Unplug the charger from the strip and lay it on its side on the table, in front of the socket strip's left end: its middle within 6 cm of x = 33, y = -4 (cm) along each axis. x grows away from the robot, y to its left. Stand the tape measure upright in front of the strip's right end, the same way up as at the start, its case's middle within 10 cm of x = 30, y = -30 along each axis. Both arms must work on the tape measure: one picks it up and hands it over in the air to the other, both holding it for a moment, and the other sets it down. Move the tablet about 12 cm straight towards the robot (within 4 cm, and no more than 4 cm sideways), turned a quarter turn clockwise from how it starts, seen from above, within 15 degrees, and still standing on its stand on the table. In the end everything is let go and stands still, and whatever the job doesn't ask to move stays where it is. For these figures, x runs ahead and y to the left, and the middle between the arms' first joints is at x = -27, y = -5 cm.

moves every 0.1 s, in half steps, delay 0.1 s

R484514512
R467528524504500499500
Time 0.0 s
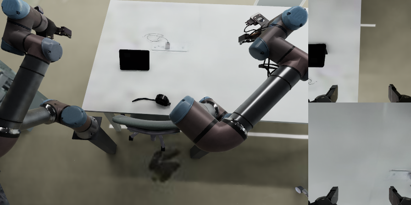C565 R621670416504586550400502504087 L375670428501587549400500503087

R434556551506500501500
R408580569510498500500
R383600587513498501500
R365614600515498501500
R355622607515498501500
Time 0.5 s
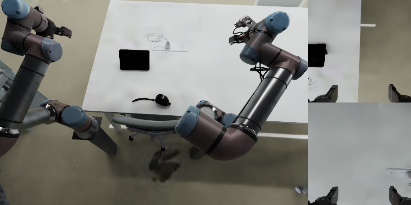C565 R609680425504584554400502504087 L375670428501587549400500503087

R347626608515498501500
R345628609515498501500
R343628609517498502500
R343630609517498502500
R343630609517498502500
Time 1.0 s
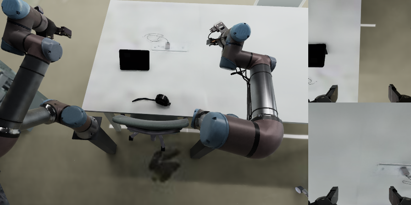C565 R587699442503580560400501503087 L375670428501587549400500503087

R343630609516498500495
R343630607515498501495
R345630607515498501493
R345632609515498501490
R345628611516498500494
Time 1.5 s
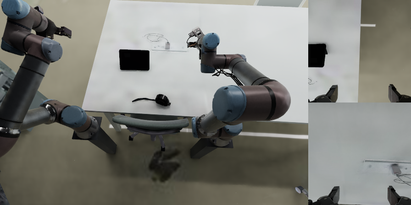C565 R564719459502575566400501502082 L375670428501587549400500503087

R345630611516498500495
R345630611517498502493
R345630611517498502500
R349626608517498502494
R352624605515498501494
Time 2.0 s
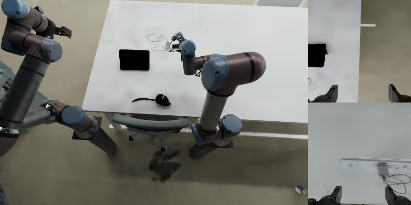C565 R542738476501569572400500501075 L375670428501587549400500503087

R373606590513498501495
R394590574510498500500
R428562550508500500500
R454538531
R475520516
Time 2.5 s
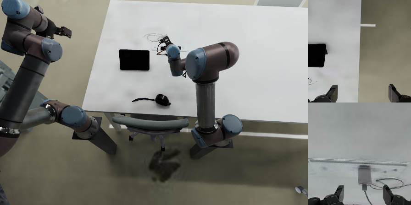C565 R526752488501565576400500500069 L375670428501587549400500503087

R488510509
R493504506
R497502503
hold
hold
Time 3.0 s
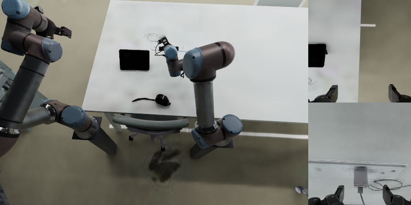C565 R524753489501564577400500501069 L375670428501587549400500503087

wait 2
R502512516
R504526534
R506546560500500500495
R509562580500500500495
R508566584500500500494
R507566583
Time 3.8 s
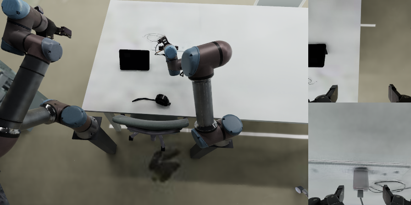C565 R525759496501564577400500501066 L375670428501587549400500503087

R507558572
R505552563
R504538544
R503524528
R502514516498500500460
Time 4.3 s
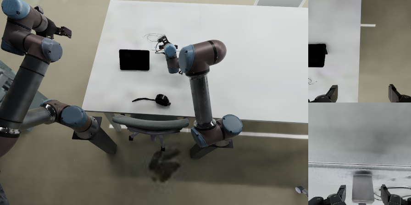C565 R525766505501564577400500501064 L375670428501587549400500503087

R502506508498500500460
R501504504498500500460
hold
R502502500500500500460
R500502500500500500461
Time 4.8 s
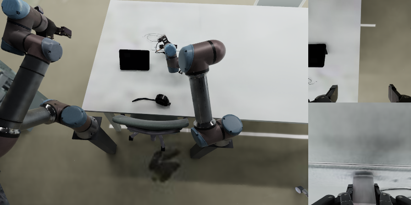C565 R525767507501564577400500501038 L375670428501587549400500503087

R500502500500500500461
R500502500500500500461
R500488500
R500474500
R500444500
R500416500
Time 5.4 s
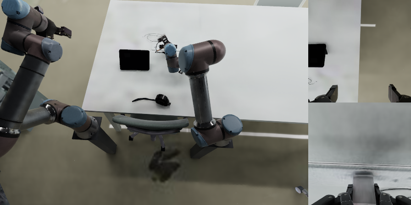C565 R525766506501565576400500501038 L375670428501587549400500503087

R491406490484502504490
R484414475466506506490
R472442461447510511490
R466466451431512514490
R459486442421514515490
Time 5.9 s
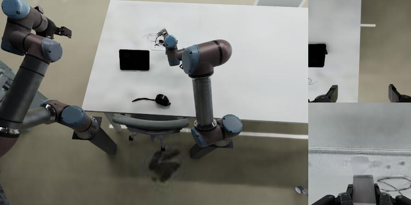C565 R523755504501576565400498504038 L375670428501587549400500503087

R456498436415516516490
R456504434412516517490
R457506432412518517490
R457506432410518517490
R457510432410518517490
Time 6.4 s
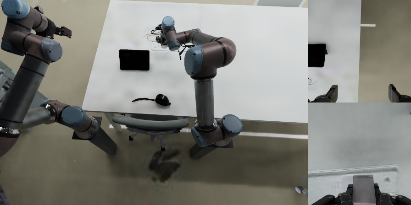C565 R516756495497596526401493514038 L375670428501587549400500503087

R455512433410516517490
R455510433410516517490
R455510433410516517490
R453508433409516515490
R454508435409516515490
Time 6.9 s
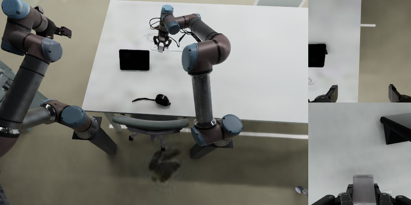C565 R510759486488597480403493525038 L375670428501587549400500503087

R454508435409518515490
R460522444419516515490
R466538451429514513490
R475554465451510510490
R484566477468506505490
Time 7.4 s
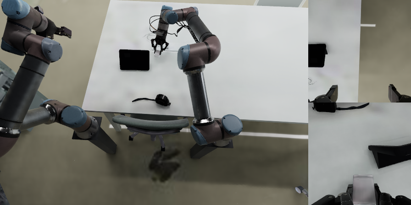C565 R503762477478579443406499535038 L375670428501587549400500503087

R491564488482504504490
R497558495492502502490
R498542499
R500526500
R500516498
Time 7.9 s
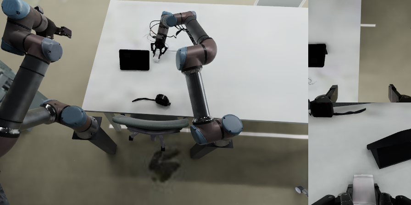C565 R502770476476575438407500536038 L375670428501587549400500503087

R500510498
R500508498
R501508498
R501508498
R501508498
R501506498498498500526 L521512493498510500500
R501506498498498500526 L542526486496518501500
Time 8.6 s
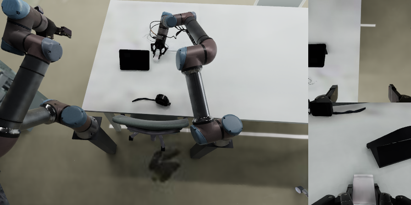C565 R502771476476575438407500536038 L375670428501587549400500503087

R501482498498498500526 L584550472492538502500
R501460498500500500526 L618572460490554502500
R515432484509492510524 L647590451488568503500
R526408473520484522507 L667604442486576503500
R545410456532472538500 L679610439486582503500
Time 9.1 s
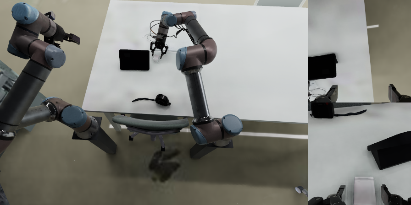C565 R503766475475575438406498534064 L390680423512589544404499527087

R558426443540464548500 L684614436488584503500
R567442435548458556500 L686614433490586502500
R574452429551456560500 L688614433492586502500
R575458425554454561500 L688614433494588499500
R576460422554452561500 L687616431495588497500
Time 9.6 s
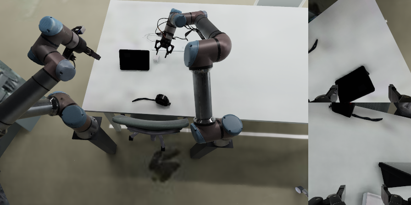C565 R513756466464579451407463509064 L421698413529592528428501569087

R576462422556452561500 L689616430495588495500
R576462422557450558500 L689616430496586493500
R576462422559450558500 L689616430498586490500
R578462422560450555500 L687616431499586488500
R578464422564452553505 L687616431501586485500
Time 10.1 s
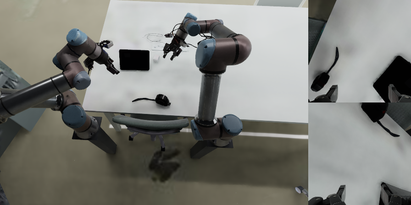C565 R524750455452579462423441476064 L447714404540591513461504592087

R578464422565452550505 L685616431502586483500
R576464422569454547507 L685616431504586481500
R576464422570454545507 L685616431503586479500
R576462422574456542507 L681614432505584478500
R576462422575456540505 L675612434505580478500
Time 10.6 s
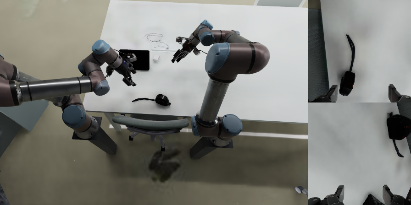C565 R536745444439575476449439439071 L475731394550586493506505600087

R577464424577458539508 L649596442504568481500
R577464424579460537507 L626578451504558483500
R575464425580460534508 L587552467503540487500
R575464425582460534508 L555532479502526491500
R573466425580462532508 L530518489501514496500
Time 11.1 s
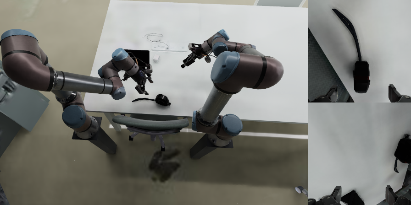C565 R547739433428569491476463410079 L494743387553582479536501593087

R569466428577464531507 L515508494500506498500
R559472439566470527506 L508504498
R549476447555474522505 L506502499
R532484463537482516500
R519490477523488509500
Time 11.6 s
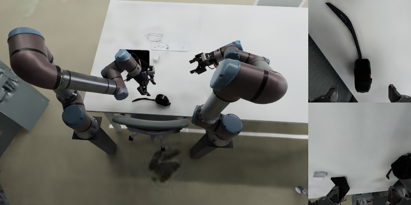C565 R557735424419559501496496400087 L496744386553582477538501592087

R509494486512494505500
R504498493507498503500
R501498496
hold
hold
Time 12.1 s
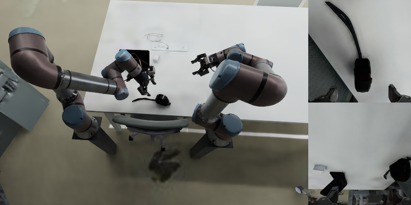C565 R558734423418557502498500400087 L496744386553582477538501592087

hold
hold
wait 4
L509518496500500500495
L519536491500500500495
L536564485500500500488
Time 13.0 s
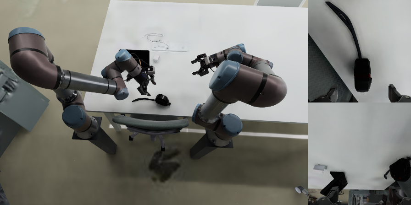C565 R558734422418557502498500400087 L497745386553582478538501592087

L547586483500500500488
L551590480500502500490
L551588480500502500491
L545576481
L541566482
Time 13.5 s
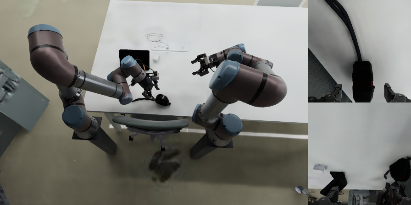C565 R558734423418557502498500400087 L503757383553582477539501592075

L530546489
L521530493
L513516495500500500460
L508508498500500500460
L506504499500500500460
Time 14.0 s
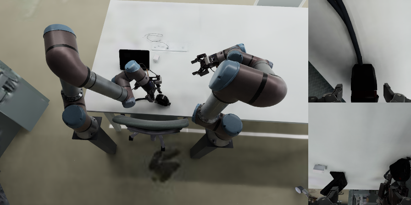C565 R558734423418557502498500400087 L507762382553582477539501592073

hold
L502500500500500500460
L502500500500500500460
L500500500500500500460
L500500500500500500460
